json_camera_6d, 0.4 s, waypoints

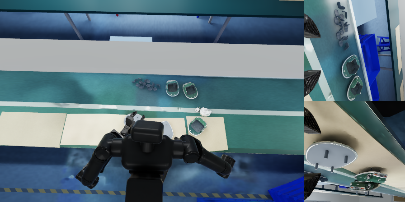R 225 364 1385, -73 -35 58, -35 -55 -76, 73. L -102 115 1235, 42 -54 73, 89 41 -21, 61. Camera 1506, 0 -34 -94
{"right": {"position": [0.225, 0.364, 1.385], "rotation": [-0.587, 0.760, -0.278, -0.345, -0.546, -0.763], "gripper": 0.073}, "left": {"position": [-0.102, 0.115, 1.235], "rotation": [0.184, -0.737, -0.651, 0.889, 0.407, -0.209], "gripper": 0.061}}

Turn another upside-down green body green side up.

{"right": {"position": [0.218, 0.364, 1.395], "rotation": [-0.582, 0.767, -0.270, -0.334, -0.528, -0.781], "gripper": 0.074}, "left": {"position": [-0.102, 0.115, 1.235], "rotation": [0.185, -0.734, -0.654, 0.889, 0.408, -0.206], "gripper": 0.062}}
